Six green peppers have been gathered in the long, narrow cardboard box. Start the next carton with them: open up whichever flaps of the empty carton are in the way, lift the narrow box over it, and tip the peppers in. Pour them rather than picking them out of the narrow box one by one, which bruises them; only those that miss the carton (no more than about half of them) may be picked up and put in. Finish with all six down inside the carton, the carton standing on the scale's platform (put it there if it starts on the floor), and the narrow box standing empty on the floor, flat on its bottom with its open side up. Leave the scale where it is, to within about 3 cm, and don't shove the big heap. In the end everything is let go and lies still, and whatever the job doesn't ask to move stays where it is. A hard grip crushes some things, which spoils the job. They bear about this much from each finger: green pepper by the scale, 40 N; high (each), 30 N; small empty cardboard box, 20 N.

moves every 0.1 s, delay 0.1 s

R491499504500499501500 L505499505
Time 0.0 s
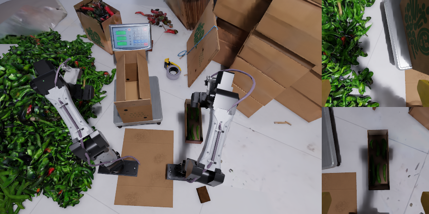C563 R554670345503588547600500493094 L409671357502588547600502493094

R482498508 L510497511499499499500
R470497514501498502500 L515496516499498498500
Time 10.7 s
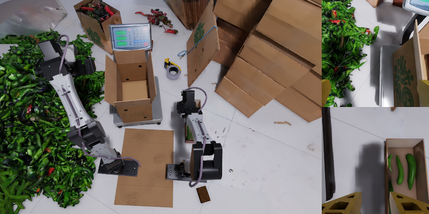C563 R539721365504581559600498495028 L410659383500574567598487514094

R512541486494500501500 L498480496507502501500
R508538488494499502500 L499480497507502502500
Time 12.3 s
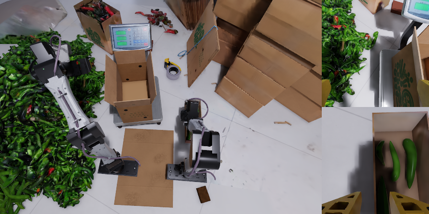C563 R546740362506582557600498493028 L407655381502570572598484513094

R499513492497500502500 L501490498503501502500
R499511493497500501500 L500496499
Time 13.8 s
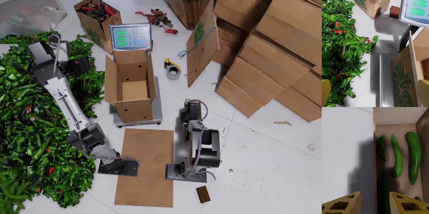C563 R545744361505583556600499493028 L408652381501567574598485511094

R498520497
R498520498
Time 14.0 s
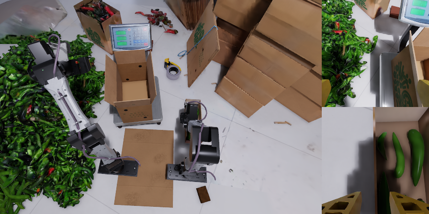C563 R545747361505583556600499493028 L408652381501567574598485511094

R499519498
R499513498
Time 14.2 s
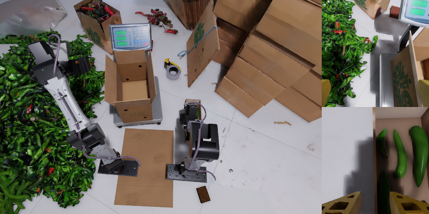C563 R545749361505583556600499493028 L408652381501567574598485511094

R498511498
R499510500
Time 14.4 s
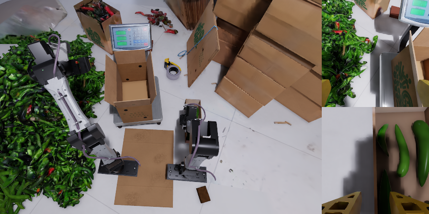C563 R545752360505583555600499493028 L408652381501567574598485511094

R499511499
R499509498
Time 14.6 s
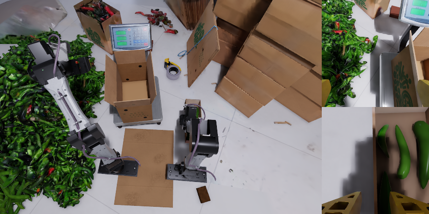C563 R545754361505583556600499493028 L407652381501567574598485511094

R499508499
R499507500
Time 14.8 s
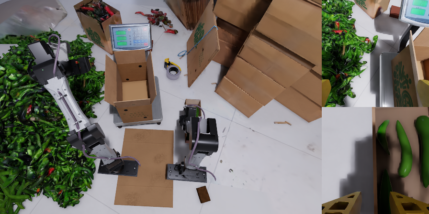C563 R545755360505583555600499493028 L407652381502567574598485511094

R499509499
R499509498
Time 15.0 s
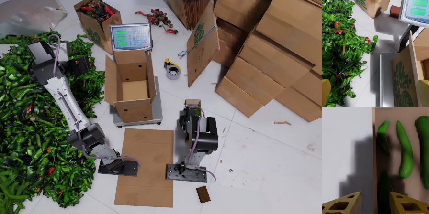C563 R545756361505583556600499493028 L407652381502567574598485511094

R499506499
R499503499
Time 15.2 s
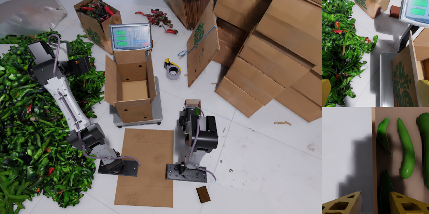C563 R545758360505583555600499493028 L407652381502567574598485511094

hold
hold
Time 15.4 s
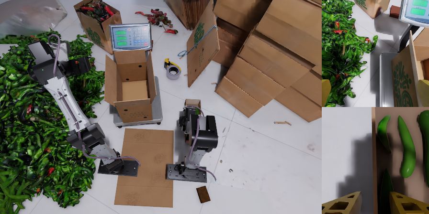C563 R545758360505583555600499493028 L407652381502567574598485511094

hold
R499501500500498500477
R499501500500499500477
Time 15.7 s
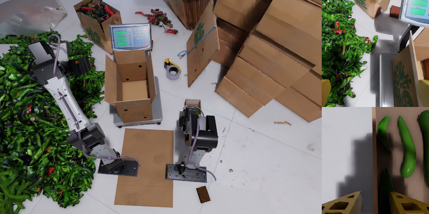C563 R545758360504583555600499493021 L407652381502567574598485511094

R499500500500499500491
hold
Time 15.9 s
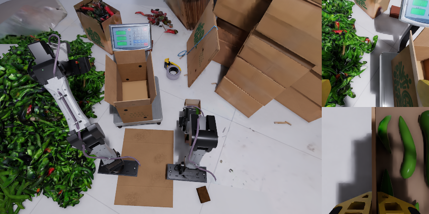C563 R545758360504583555600499494003 L407652381502567574598485511094

hold
hold
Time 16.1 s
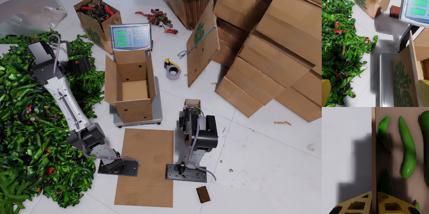C563 R545758360504583555600499494003 L407652381502567574598485511094

R501491500
R502481500
R503469501
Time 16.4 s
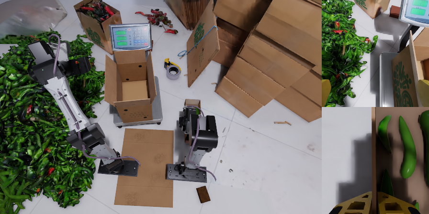C563 R545758360504583555600499494003 L407652381502567574598485511094

R504458508504500501500
R506444516507501505500
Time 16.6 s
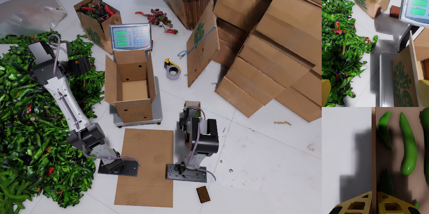C563 R545757356503587550600500495003 L407652381502567574598485511094

R507433523510501509500
R506431525512500511500
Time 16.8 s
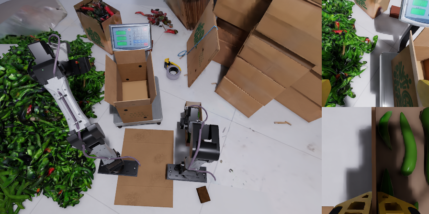C563 R545751354500589546600504494003 L407652381502567574598485511094

R504436523512499511500
R501454519510498507500
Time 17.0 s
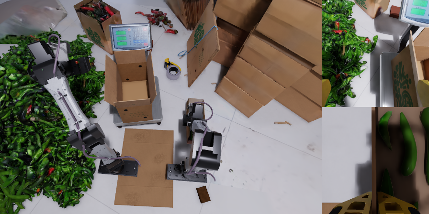C563 R547745355497587548599508492003 L407652381502567574598485511094

R499468517509498504500
R499476515507499501500
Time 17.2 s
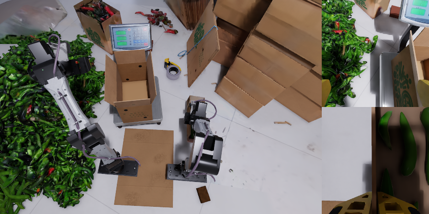C563 R547739356491586551599514493003 L407652381502567574598485511094

R501478514507500500500
R503478514507500499500
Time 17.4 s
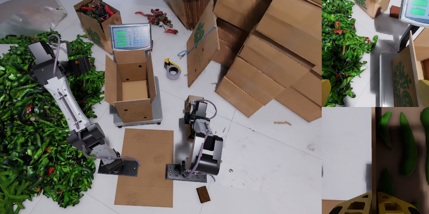C563 R546739356490586550599515494003 L407652381502567574598485511094

R503477515507500499500
R502480513506500499500
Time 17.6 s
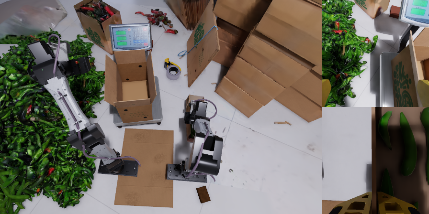C563 R546737357490585552599515494003 L407652381502567574598485511094

R502487508504500499500
R501496502
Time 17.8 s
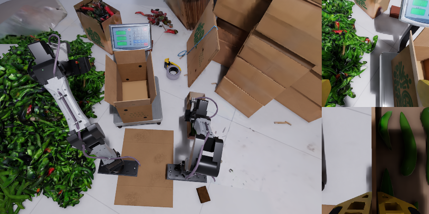C563 R547734360491583555599515495003 L407652381502567574598485511094

hold
hold
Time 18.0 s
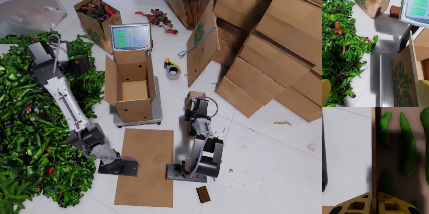C563 R547733360491583555599515495003 L407652381502567574598485511094

hold
R494490502500500503500
R488480504500500505500
R478461511502501510500
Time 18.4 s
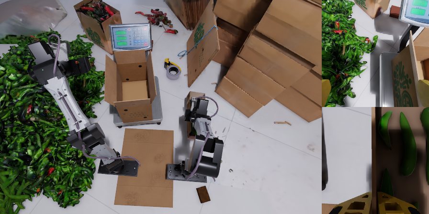C563 R547733359490584554599516495003 L407652381502567574598485511094

R470446516504501513500
R462438517504501516500
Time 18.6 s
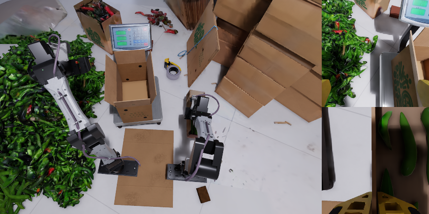C563 R544726361487583553598519494003 L407652381502567574598485511094

R460436516503501518500
R461437513502502519500
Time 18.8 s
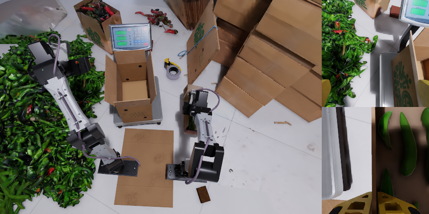C563 R541719363483582555597524495003 L407652381502567574598485511094

R462438512501502519500
R462437510501501519500
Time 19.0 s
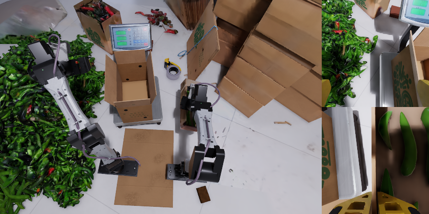C563 R534705366475579556594534495003 L407652381502567574598485511094

R462436509501501519500
R463437508500501518500
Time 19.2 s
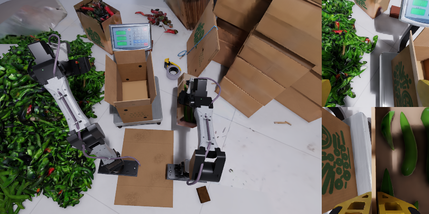C563 R529694367469575558591541496003 L407652381502567574598485511094

R464440507498501518500
R466443508497501518500
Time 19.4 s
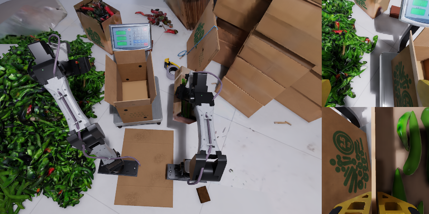C563 R524682368463571560588548497003 L407652381502567574598485511094

R467445508496500518500
R467445507496500518500
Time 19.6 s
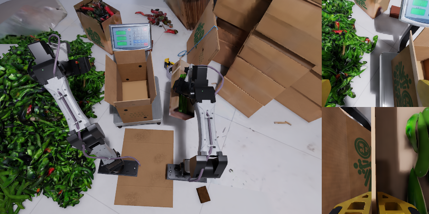C563 R520670369458568561584555497003 L407652381502567574598485511094

R466444507496499518500
R462446508496499519500
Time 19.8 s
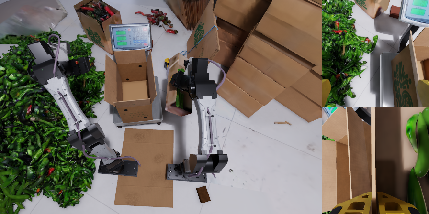C563 R516660370453564561579561497003 L407652381502567574598485511094

R459448510496499519500
R452454512495499520500
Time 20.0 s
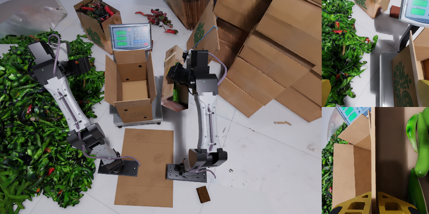C563 R511648371447558562574568499003 L407652381502567574598485511094

R447459515494499520500
R447476516493499519500
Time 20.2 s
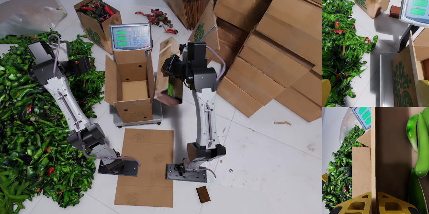C563 R504638373442552563567574501003 L407652381502567574598485511094

R449490517492499517500
R452498518491500515500
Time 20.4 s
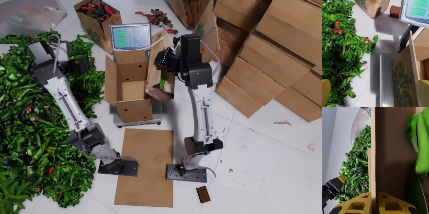C563 R496632375436546562560580503003 L407652381502567574598485511094

R466503515492500511500
R466509516494501510500
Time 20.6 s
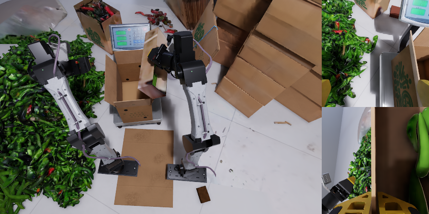C563 R491631377433543561556583503003 L407652381502567574598485511094

R462512517495501510500
R454520518493500510500
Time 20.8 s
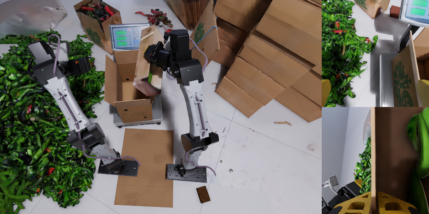C563 R487629379431539561551586503003 L407652381502567574598485511094

R466525513491501506500
R467527517491501507500
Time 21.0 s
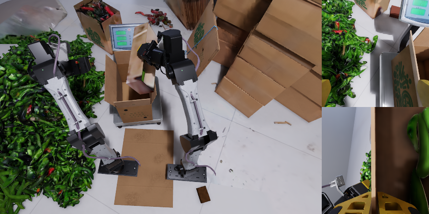C563 R480628381427533560545589506003 L407652381502567574598485511094

R463530521492502509500
R455531522492501512500
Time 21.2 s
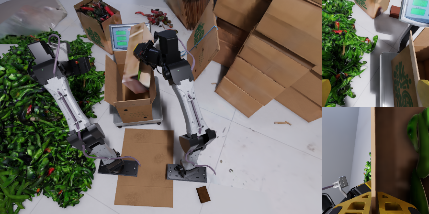C563 R475628382425528560540591507003 L407652381502567574598485511094

R453536518490501515500
R456536516489502519500
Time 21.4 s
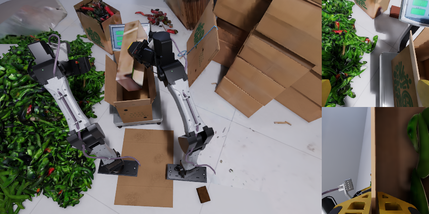C563 R468629385422520559532594510003 L407652381502567574598485511094

R467535511488503521500
R477530505487503523500
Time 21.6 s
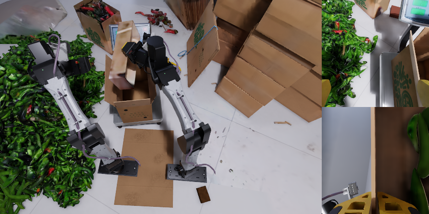C563 R463631387420513559524596512003 L407652381502567574598485511094

R487521499489504524500
R493510495491504525500
